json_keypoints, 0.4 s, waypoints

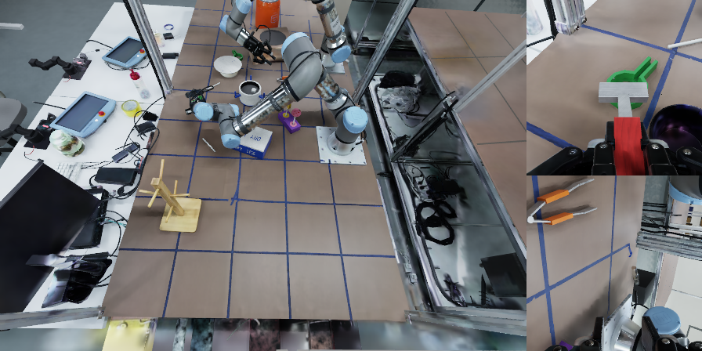R 399 -68 194, -84 27 -47, -50 -6 86, 37. L 799 229 92, 34 -69 -64, -90 -44 0, 21. Camera 467 1124 1014, -4 -47 -88, -100 -2 5
{"right": {"points": [500.3, -100.2, 250.6, 413.5, -66.5, 169.9, 385.2, -69.8, 218.7]}, "left": {"points": [758.4, 311.3, 169.2, 780.2, 220.0, 91.7, 817.1, 237.8, 91.9]}}

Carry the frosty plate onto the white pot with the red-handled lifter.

{"right": {"points": [500.6, -100.2, 250.4, 413.4, -66.5, 170.0, 385.5, -69.8, 218.4]}, "left": {"points": [766.4, 354.7, 165.2, 804.5, 270.7, 87.7, 821.9, 281.0, 87.8]}}
